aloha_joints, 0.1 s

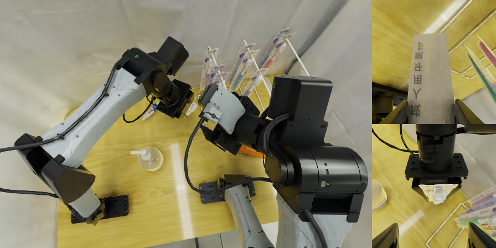R joints -9 51 81 -82 -35 -52, 178 -160 344, 59 49 -64, 75 -63 21, 60. L joints -45 114 111 -73 22 -95, 263 -117 196, -10 -42 -90, 75 -63 21, 40. Camera 39 -88 723, 32 -4 -95, -14 -99 -1
[-0.778, 1.992, 1.940, -1.277, 0.379, -1.660, 0.40, -0.155, 0.887, 1.419, -1.436, -0.609, -0.911, 0.61]

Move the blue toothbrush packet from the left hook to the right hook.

[-0.778, 1.992, 1.940, -1.277, 0.379, -1.660, 0.38, -0.159, 0.890, 1.424, -1.436, -0.621, -0.918, 0.63]
